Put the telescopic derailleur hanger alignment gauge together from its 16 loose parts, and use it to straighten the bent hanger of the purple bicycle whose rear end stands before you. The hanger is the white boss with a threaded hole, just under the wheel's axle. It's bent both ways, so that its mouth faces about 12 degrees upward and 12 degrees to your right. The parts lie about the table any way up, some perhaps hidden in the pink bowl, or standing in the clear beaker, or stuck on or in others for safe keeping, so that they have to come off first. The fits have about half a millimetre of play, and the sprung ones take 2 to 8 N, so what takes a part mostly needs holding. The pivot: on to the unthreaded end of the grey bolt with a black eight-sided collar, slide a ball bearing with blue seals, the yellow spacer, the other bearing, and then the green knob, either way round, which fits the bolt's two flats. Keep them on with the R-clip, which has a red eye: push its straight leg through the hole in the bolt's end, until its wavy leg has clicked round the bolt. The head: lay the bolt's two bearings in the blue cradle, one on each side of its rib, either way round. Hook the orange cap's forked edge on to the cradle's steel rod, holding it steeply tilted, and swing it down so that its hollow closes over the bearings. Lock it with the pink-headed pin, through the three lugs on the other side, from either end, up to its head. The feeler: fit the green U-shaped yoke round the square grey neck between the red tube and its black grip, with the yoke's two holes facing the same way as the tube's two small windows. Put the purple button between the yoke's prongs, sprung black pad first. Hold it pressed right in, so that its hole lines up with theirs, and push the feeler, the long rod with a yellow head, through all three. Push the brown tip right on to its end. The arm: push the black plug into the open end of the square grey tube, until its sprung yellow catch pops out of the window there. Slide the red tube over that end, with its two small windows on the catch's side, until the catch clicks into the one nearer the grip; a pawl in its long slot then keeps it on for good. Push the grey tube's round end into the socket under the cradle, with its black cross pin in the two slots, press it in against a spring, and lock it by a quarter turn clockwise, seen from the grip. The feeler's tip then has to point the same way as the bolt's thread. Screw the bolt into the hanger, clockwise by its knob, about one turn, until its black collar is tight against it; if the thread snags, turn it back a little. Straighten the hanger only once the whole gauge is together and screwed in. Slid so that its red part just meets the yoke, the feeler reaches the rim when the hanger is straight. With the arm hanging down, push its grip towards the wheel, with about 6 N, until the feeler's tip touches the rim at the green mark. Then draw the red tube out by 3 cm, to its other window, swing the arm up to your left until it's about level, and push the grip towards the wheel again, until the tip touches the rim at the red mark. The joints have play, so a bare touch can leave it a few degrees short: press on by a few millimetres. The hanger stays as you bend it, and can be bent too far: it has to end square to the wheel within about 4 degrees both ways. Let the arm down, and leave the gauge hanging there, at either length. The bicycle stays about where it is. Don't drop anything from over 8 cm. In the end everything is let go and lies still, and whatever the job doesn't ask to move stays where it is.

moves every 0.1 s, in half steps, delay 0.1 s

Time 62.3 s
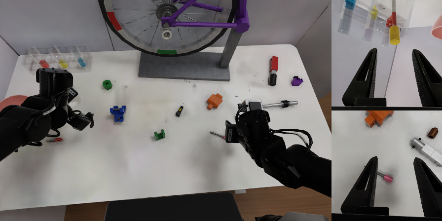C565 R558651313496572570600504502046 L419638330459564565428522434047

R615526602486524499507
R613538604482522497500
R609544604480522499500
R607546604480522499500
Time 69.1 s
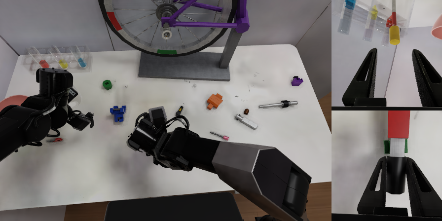C565 R497661302488586549597500523023 L419638330459564565428522434047

R498496504
R498496504
R498496502
R498496502
hold
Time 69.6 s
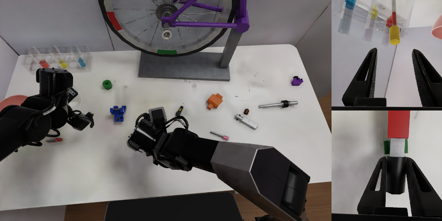C565 R497661302489586549597500523023 L419638330459564565428522434047

hold
R500494500500488500490
R502492502500478500490
R504498502498488502490
R504506502
R502508500
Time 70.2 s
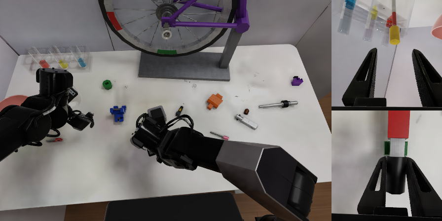C565 R497661303484586549595499532023 L419638330459564565428522434047

R500506498
hold
hold
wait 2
R500506498
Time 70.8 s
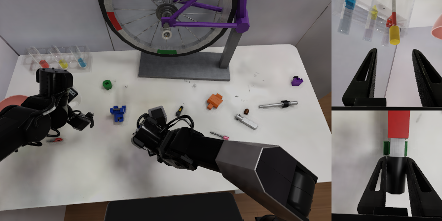C565 R497661303484586548595500532023 L419638330459564565428522434047

R500510500
R500512498
R502512500500498500490
R502512498
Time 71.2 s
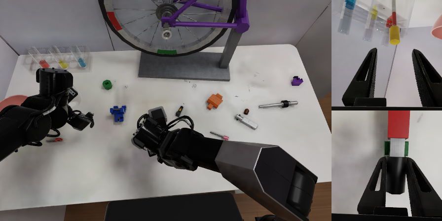C565 R497662303483586548595500532023 L419638330459564565428522434047

R502512500
R500510500
R500508500
R500506500
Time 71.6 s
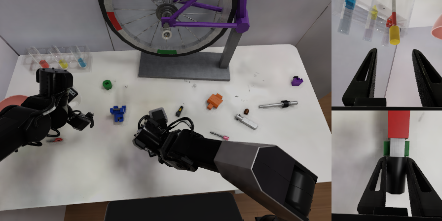C565 R497664303483586549595501532023 L419638330459564565428522434047

hold
hold
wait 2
R500504500
R500506500
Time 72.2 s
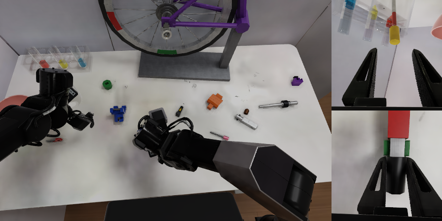C565 R497664303483586548595501532023 L419638330459564565428522434047

R502512498
R502516498
R502520498
R500520500
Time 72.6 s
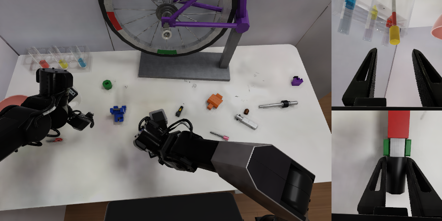C565 R497666303483586549595501532023 L419638330459564565428522434047

R500518500
R500518500
R502518500
R502514500
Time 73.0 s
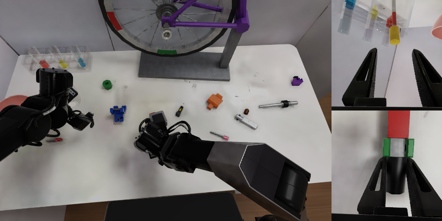C565 R497669303483586549595501532023 L419638330459564565428522434047

R500510498
R500508500
R500506500
hold
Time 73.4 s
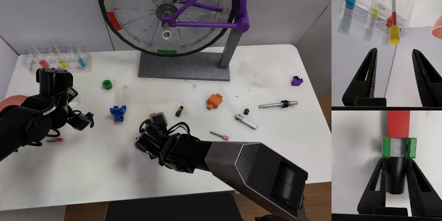C565 R497671303483586548595501532023 L419638330459564565428522434047

hold
hold
R500502498500500498514
R500502498500500498509
R500502498500500500506
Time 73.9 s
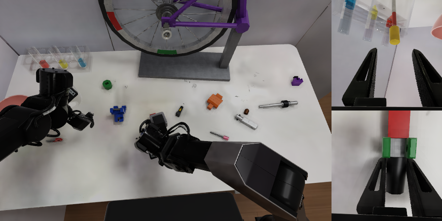C565 R497672303483586548595501532028 L419638330459564565428522434047

hold
hold
hold
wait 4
L496512506498500500482
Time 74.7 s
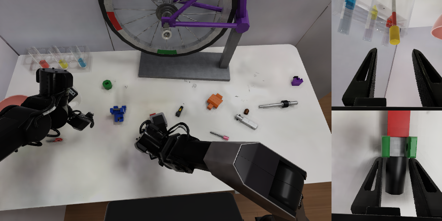C565 R497672303483586548595500532031 L419638330459564565428522434047

L493524512498500500482
L493524510498500500490
L496528508
L493522510
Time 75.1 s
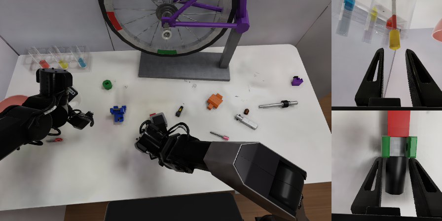C565 R497672303483586548595500532031 L418640332459564566428522434030

L493520510
L493520510496500500500
L498516508
L496514508
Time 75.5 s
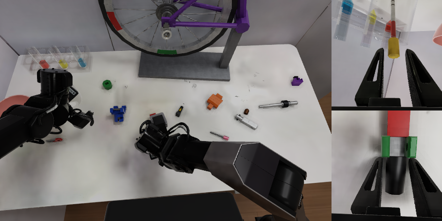C565 R497672303483586548595500532031 L417643333459564565428522434030

L495514510
L495512510
L498510506
L500506502
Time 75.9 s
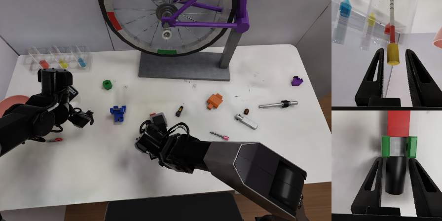C565 R497672303483586548595500532031 L416645334459565564428521434030

L500504502500500500471
L500502502500500500471
L500502502498500500485
L500504500498500500487
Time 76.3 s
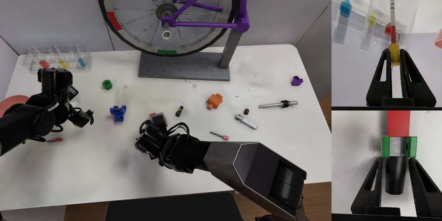C565 R497672303483586548595500532031 L416645335459565565428521434014

L500504500498500500487
L500504500500500500487
hold
hold
hold
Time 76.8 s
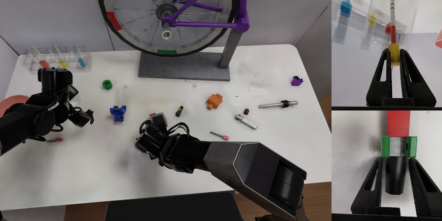C565 R497672303483586548595500532031 L416645335459565565428522434014

hold
R500486496 L502482496
R501472490 L506464492
R513458487502502500500 L509428482
R519442487 L511396479
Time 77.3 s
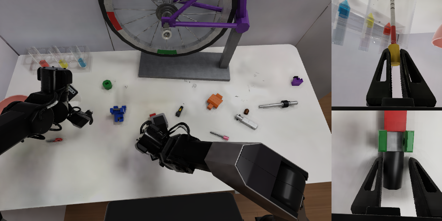C565 R499671302485587547595499532031 L416643333459567562428518433014

R554452507506504504507 L511370479510498499490
R583466530510506505507 L511366477510498499490
R616482550510510503508 L517384475504500492490
R629486559512512505505 L521400475503500486490
